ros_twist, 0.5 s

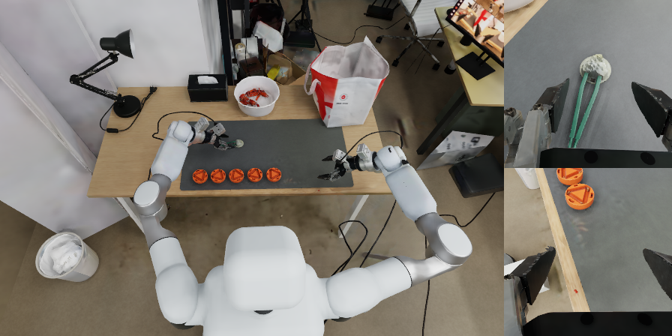R 544 -284 125, 27 69 -67, 93 -36 0, 88. L 755 106 52, 31 -64 -71, -90 -43 0, 65. Camera -110 22 1262, 51 -1 -86, -4 -100 -1

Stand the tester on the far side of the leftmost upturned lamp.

right_twist: {linear: {x: 0.000, y: 0.000, z: 0.000}, angular: {x: 0.00, y: 0.00, z: 0.00}}
right_gripper: {position: 0.088}
left_twist: {linear: {x: 0.016, y: -0.027, z: -0.063}, angular: {x: 0.00, y: 0.00, z: -0.01}}
left_gripper: {position: 0.066}
